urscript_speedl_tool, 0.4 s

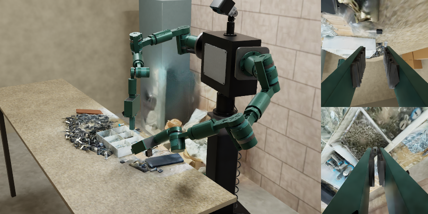R -152 778 1818, -3 100 -6, 21 7 98, 5. L -112 768 1529, -59 58 57, -71 -2 -71, 26. Camera 862, 0 34 94, 100 0 0

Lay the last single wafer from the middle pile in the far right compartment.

speedl(in_tool([0.106, -0.037, -0.001, 0.09, 0.07, -0.63]), a=5) # right
rq_move(239) # right
speedl(in_tool([0.000, 0.000, 0.000, 0.00, 0.00, 0.00]), a=5) # left
rq_move(171) # left
